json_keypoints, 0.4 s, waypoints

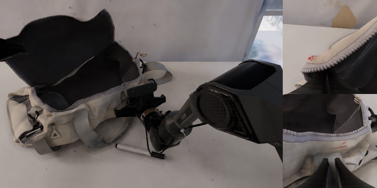R 482 12 48, 89 42 -18, 42 -91 1, 8. L 460 343 219, 81 11 -57, 10 -99 -4, 0. Camera -6 -36 471, 76 3 -65, 3 -100 -1
{"right": {"points": [374.7, -38.2, 69.3, 475.8, 24.5, 48.0, 487.8, -1.0, 48.3]}, "left": {"points": [362.4, 330.7, 287.2, 461.0, 333.5, 218.2, 459.0, 353.4, 219.0]}}

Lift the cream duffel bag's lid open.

{"right": {"points": [374.3, -37.8, 66.7, 474.7, 23.9, 40.5, 486.4, -1.2, 40.7]}, "left": {"points": [367.0, 335.7, 291.2, 465.5, 338.6, 222.0, 463.4, 358.5, 222.7]}}
